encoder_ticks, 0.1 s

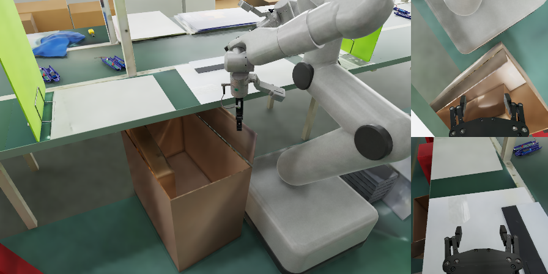R joints 29 14 -76 -105 32 39 1, 253 237 124, 17 83 -53, 98 -20 0, 69. L joints 75 8 -32 -122 87 -49 -28, -8 334 -29, 16 -18 -97, -83 50 -23, 70. Camera -718 807 553, 71 -33 -62, -42 -91 0
2378,2209,1188,852,2407,2491,2058,69,2903,2144,1684,661,3034,1489,1725,70

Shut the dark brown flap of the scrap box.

2356,2242,1234,817,2421,2524,2032,71,2905,2140,1725,648,3051,1522,1716,71
